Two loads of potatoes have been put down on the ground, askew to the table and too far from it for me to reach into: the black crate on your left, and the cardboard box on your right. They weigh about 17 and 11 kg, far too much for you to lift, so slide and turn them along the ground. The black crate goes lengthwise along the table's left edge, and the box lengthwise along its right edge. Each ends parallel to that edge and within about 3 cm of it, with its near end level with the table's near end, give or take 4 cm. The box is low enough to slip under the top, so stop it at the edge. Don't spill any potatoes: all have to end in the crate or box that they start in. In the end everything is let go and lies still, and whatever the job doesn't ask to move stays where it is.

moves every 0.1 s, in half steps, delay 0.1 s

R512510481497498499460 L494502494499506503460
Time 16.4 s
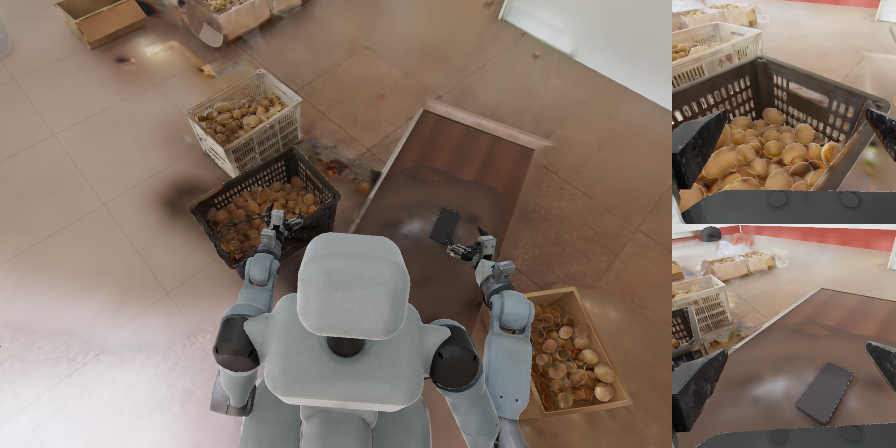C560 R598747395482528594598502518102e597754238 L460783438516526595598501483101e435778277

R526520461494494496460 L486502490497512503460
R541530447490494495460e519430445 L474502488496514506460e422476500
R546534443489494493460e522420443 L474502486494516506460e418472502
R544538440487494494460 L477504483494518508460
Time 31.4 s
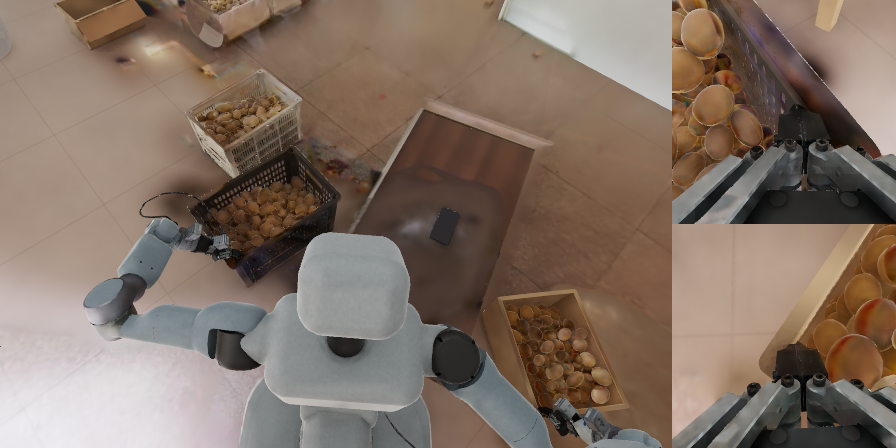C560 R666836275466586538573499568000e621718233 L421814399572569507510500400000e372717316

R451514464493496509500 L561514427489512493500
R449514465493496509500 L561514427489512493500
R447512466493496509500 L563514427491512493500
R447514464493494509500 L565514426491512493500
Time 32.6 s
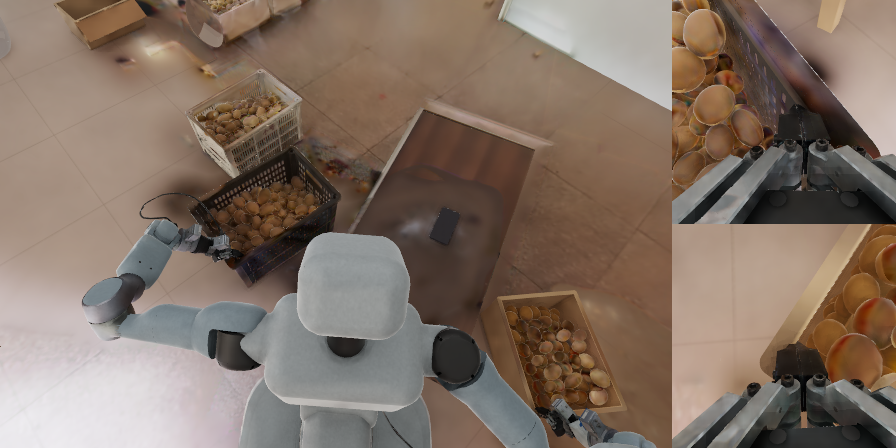C560 R664836275467586539576499565000e619717230 L421814399572569508511501401000e371716316

R446514466493494511500e480508486 L578514415488512491500
R446514466493494511500e482508485 L578514415491512493500
R446514466493494509500 L579514417490514491500
R447514466491494510500 L575514418488514491500
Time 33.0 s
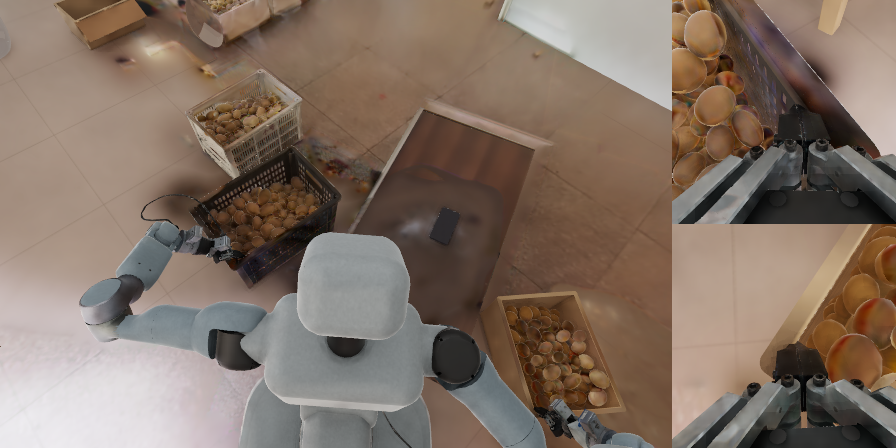C560 R663836275468586540576498565000e617717229 L422813398572568509511501401000e371715315

R500500500500500500500 L500500500500500500500
R500500500 L500500500500500500500
R505502496 L521506486
R504502494 L501504496
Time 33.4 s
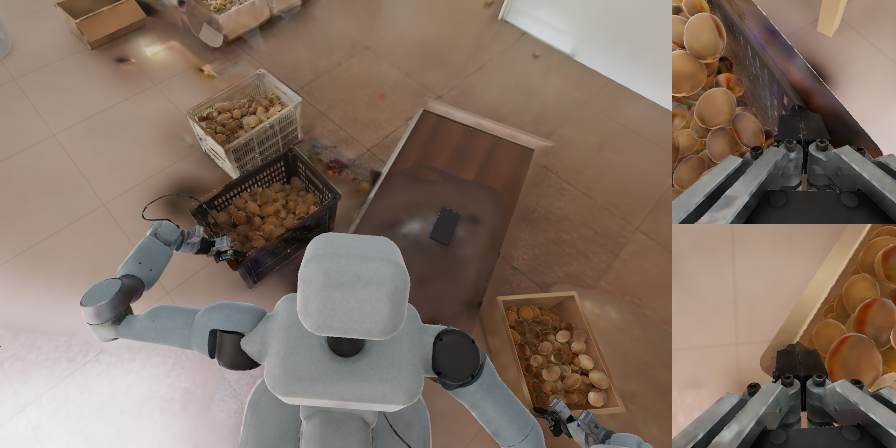C560 R662836275468585541576498564000e617718228 L423813398573568509512501401000e371715315

R502502495e506498504 L498502494
R502502495
R502502495
R502502495
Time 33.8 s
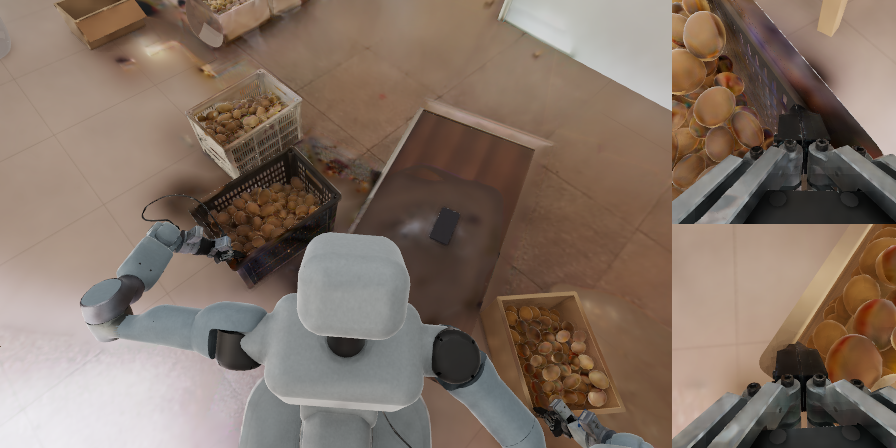C560 R662836275467585540576499565000e617718229 L423814398573568509512501401000e371715315

R502502495
R489506487495498504500 L514508480496508499500
R474510482492494507500 L529512462490514497500
R467512472490492508500 L539514448488516496500
R459514463491492510500 L547516436487516494500
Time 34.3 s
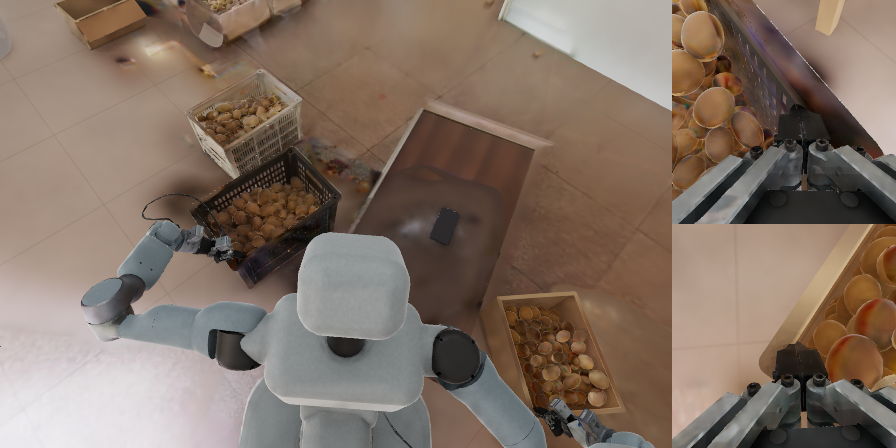C560 R662836275466585539576500565000e618717229 L423814398572568508510501401000e371716315

R457514462491494510500 L549516436487516494500
R455514463491494510500 L552516433487516494500
R453514464491494510500 L554516432489514493500
R451514464493494509500 L556516429489512493500
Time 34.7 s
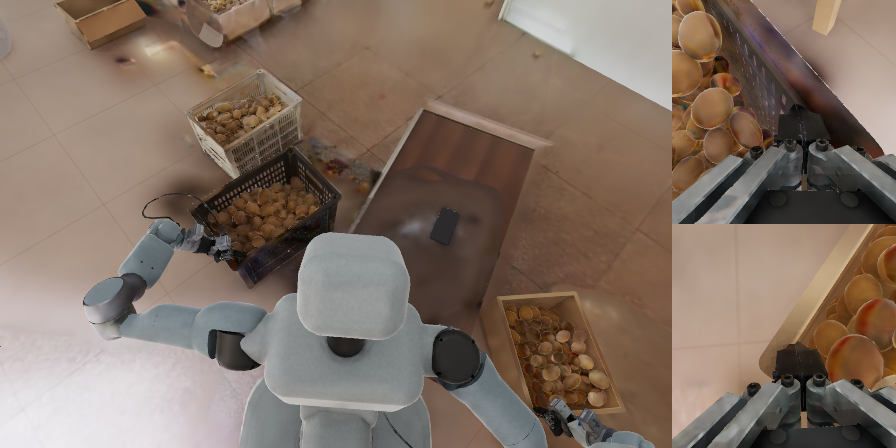C560 R662836275466585539576500565000e618717229 L423814398573568506509499400000e371716316

R449514465493496509500 L557514429489512493500
R449514463493496509500 L559514428489512493500
R447514464493494509500 L561514425491512493500
R445514464493494509500 L562514425491512493500
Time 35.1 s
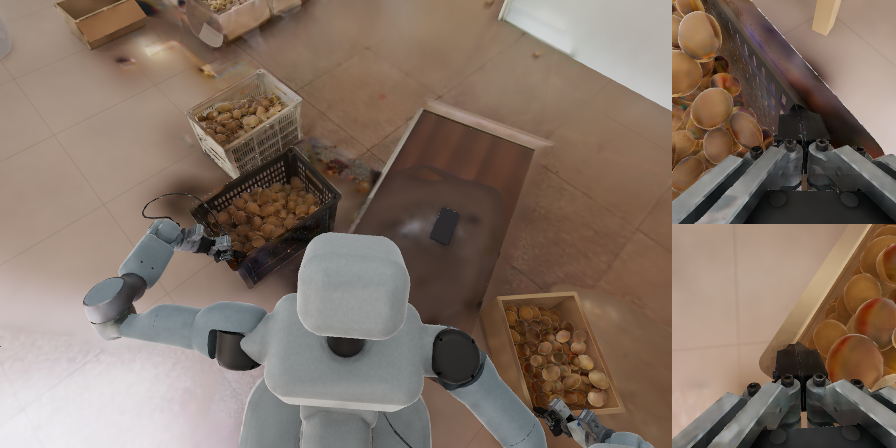C560 R662836275467585540577500564000e617717229 L423814398573568506509499400000e371717316

R445514464491494510500 L564514424491512493500
R445514464491494510500 L566514423488512491500
R445514464493494511500 L567514421488512491500
R447514466493496511500 L569514420491512493500
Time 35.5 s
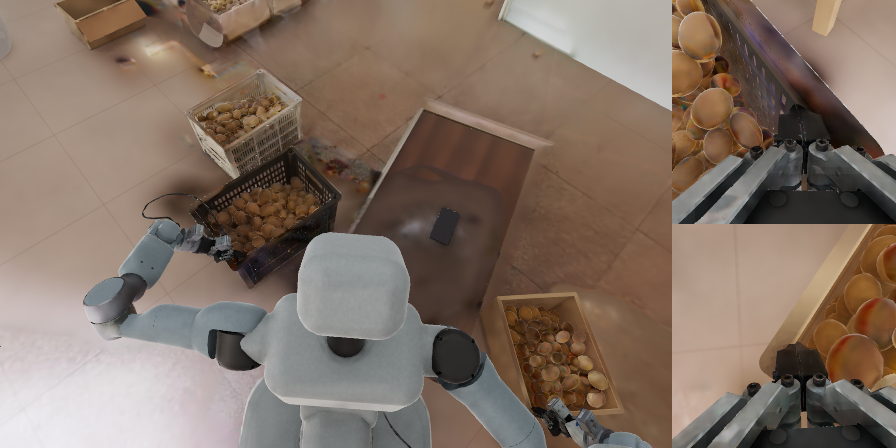C560 R661836275467586540577500564000e617716228 L423814398573568506509499400000e371717316

R445514464493496509500 L569514420491512493500
R445514464493494509500 L571514420491512493500
R443514465493494511500 L573514419491512493500
R443514465493494511500 L574514416490512491500
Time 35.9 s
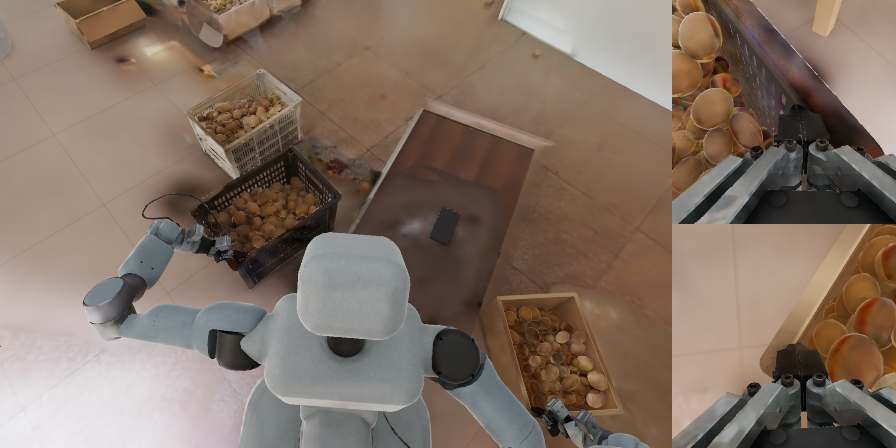C560 R660836275468585541578500562000e616716227 L423814398573568506509499400000e371717316

R441514466493494511500 L576514416490510491500
R441514466493494511500e479506484 L578514415490510491500
R441514466493494511500e479506484 L580514414489512493500
R441514466491494512500 L581514412489512493500
